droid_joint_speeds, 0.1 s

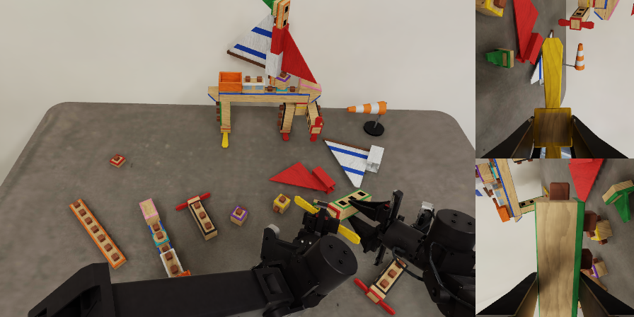R joints -7 72 27 23 -44 88, 350 -228 152, 74 59 -31, -40 2 -92, 32. L joints -67 115 80 8 -41 -114, 317 -159 167, 85 -37 -37, 38 -5 92, 31. Camera 6 11 716, 65 0 -76, 2 -100 1

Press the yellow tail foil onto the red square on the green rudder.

[0.06, -0.01, -0.01, 0.02, -0.11, 0.03, 1.00, 0.01, 0.07, 0.06, 0.05, 0.10, 0.01, 1.00]
